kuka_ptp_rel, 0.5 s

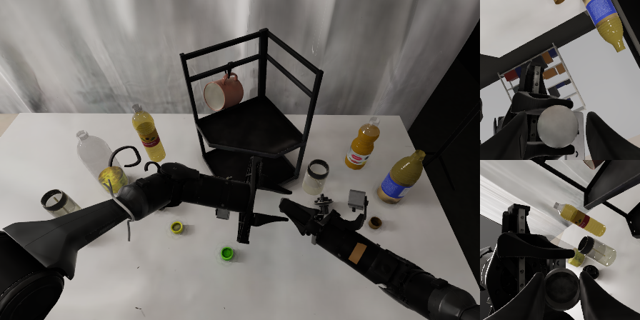R joints 24 75 -18 -37 -57 80, 266 -71 233, 62 79 -5, 40 -36 -84, 29. L joints -31 96 -60 -88 55 -35, 269 -57 233, 3 -94 -34, 88 -14 45, 49. Camera 2 1 717, 62 5 -79, 5 -100 -3

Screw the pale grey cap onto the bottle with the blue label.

R: GRIP(23.9)
L: PTP_REL {A1 -0.02, A2 0.18, A3 -0.06, A4 -0.39, A5 0.06, A6 0.43}
L: GRIP(35.9)
